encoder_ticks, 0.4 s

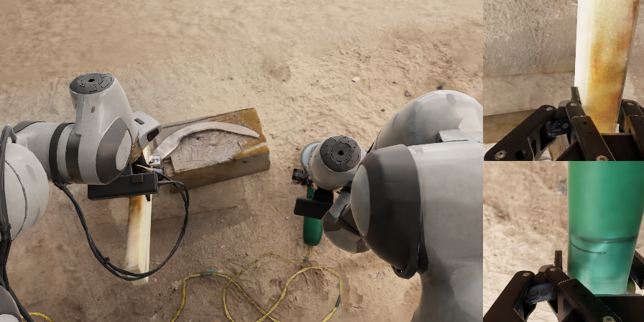R joints -2 19 -14 -143 -56 182 68, 507 -330 41, 30 -13 -94, 42 91 1, 66. L joints 1 14 -16 -123 3 132 -11, 522 100 138, -9 0 -100, 10 100 -1, 31. Camera 59 -30 963, 52 -12 -85, -22 -98 0
2022,2267,1894,417,1410,4113,2824,66,2055,2209,1863,645,2080,3549,1923,31

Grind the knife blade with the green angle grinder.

1870,2139,2073,359,1611,4027,2621,25,2054,2218,1864,642,2086,3562,1917,0
